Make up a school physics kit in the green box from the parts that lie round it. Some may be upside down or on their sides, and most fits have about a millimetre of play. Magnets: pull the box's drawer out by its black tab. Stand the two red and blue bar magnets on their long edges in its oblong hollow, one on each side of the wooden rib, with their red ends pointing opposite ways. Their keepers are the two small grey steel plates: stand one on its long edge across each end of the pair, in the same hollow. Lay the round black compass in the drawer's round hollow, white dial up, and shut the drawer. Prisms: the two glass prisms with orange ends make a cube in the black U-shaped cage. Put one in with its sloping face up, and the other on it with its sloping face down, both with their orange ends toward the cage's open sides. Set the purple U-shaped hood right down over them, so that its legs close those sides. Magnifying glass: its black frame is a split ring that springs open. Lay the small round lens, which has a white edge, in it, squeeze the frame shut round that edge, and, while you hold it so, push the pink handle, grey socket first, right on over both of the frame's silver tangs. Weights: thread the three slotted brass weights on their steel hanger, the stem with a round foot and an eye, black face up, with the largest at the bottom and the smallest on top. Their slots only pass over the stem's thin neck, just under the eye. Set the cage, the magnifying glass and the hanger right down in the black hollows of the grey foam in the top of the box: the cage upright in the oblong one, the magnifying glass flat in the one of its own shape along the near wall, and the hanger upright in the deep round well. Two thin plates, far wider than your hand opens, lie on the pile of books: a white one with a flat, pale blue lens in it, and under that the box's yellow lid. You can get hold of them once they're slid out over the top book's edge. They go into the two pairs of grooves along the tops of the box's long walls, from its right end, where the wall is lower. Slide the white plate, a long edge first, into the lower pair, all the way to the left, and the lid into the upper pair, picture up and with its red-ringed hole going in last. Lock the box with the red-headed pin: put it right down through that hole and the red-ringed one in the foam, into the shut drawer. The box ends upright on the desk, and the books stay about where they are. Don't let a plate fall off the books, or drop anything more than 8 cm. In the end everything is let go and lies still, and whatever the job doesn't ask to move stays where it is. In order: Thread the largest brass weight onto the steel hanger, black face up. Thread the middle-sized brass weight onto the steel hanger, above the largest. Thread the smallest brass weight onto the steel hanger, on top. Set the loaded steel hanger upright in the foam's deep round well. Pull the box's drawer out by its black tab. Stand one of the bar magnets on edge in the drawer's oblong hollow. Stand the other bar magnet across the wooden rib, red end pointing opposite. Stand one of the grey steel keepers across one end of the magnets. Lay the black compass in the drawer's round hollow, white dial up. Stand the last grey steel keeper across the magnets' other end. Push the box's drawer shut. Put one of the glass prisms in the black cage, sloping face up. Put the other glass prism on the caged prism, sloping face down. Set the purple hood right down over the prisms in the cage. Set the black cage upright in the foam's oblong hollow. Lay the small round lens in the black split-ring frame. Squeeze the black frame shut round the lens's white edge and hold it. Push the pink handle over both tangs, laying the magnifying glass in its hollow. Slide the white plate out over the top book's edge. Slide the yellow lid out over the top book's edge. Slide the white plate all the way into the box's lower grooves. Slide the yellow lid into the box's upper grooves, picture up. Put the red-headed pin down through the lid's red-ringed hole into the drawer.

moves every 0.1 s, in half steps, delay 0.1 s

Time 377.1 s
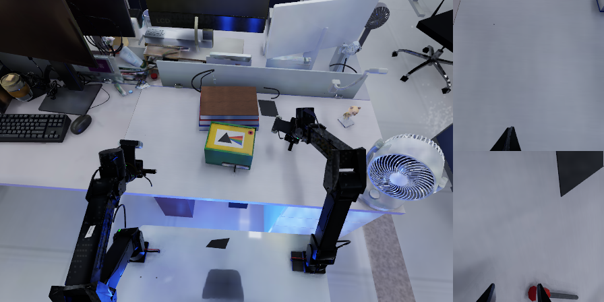C558 R580715412499580561526442577028 L432691356504571570600500494000

R536508506484482465500
R536508506484482465500
R536508506484480465500
R536508506482478465500
R536506506482478467500
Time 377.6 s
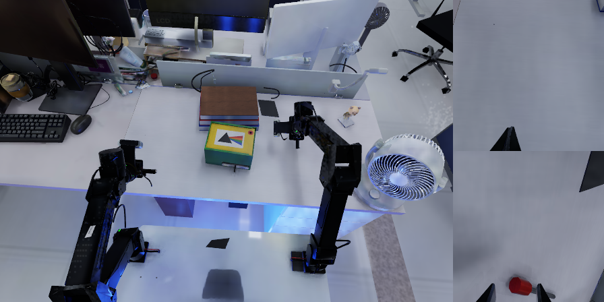C558 R585717415509585553495448585028 L432691356504571570600500494000

R536508504480480467500
R536508504480480467500
R538508502478478467500
R538506502478478469500
R536506502478478469500
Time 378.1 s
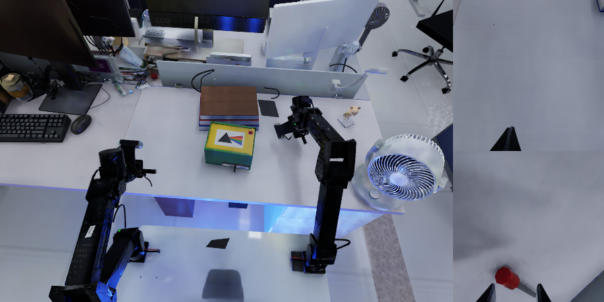C558 R589719418519588544466464587028 L432691356504571570600500494000

R536506502478478469500
R530504496483486479500
R530502496485488481500
R530502500485488481500
R532502498485488481500
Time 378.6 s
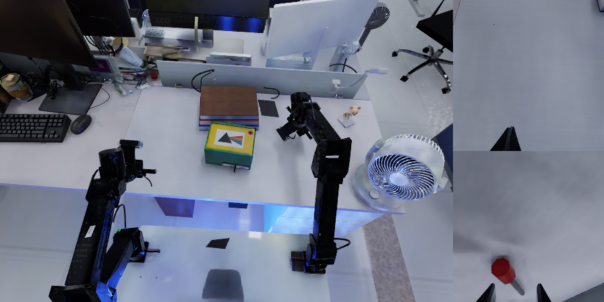C558 R592720420527589537447482583028 L432691356504571570600500494000

R532504496483488479500
R532502498483486477500
R532502498485486479500
R528500495489494487500
R524498493494500492500
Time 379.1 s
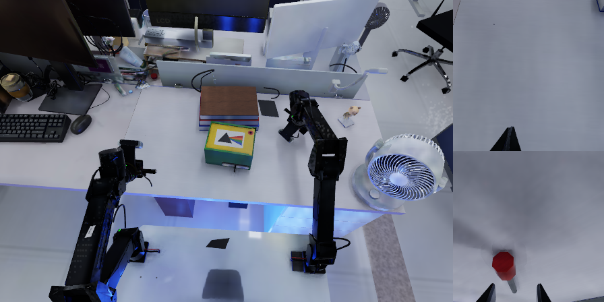C558 R595721421533589532435497576028 L432691356504571570600500494000

R522498493498504494500
R520498493498504494500
R520498495498506496500
R520498495498506496500
R516498495
